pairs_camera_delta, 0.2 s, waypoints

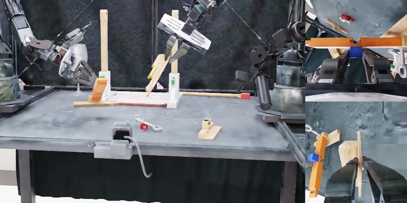R 48 -125 1294, -41 62 67, 86 51 6, 4. L -168 -57 1318, 88 46 8, -21 24 95, 24. Camera 321, 1 -98 -19

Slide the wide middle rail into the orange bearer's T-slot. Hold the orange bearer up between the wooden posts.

R: position x=-11 y=+26 z=+1 rotation rx=+0.7 ry=+3.5 rz=+7.9 grip=-4 | L: rotation rx=-0.1 ry=+0.0 rz=-0.1 grip=-24
